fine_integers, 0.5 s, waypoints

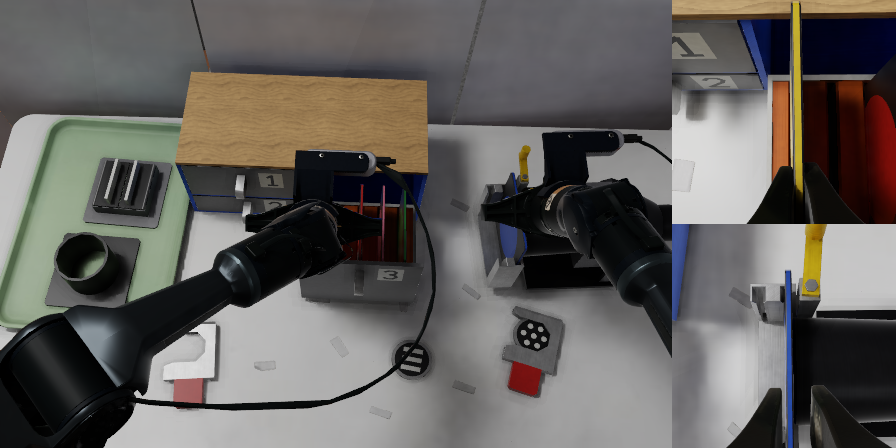R 396 -247 189, 49 4 -87, 7 -100 0, 12. L 384 32 165, 54 1 -84, 0 -100 -1, 4. Camera -17 -7 956, 44 1 -90, 3 -100 0
39648,-24696,18928,-30154,-1036,-8010,1206,38388,3200,16487,-30067,88,-8759,382

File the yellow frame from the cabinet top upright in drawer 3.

39609,-24719,18850,-30046,-1208,-8129,1118,38497,3212,14810,-30132,31,-8698,0
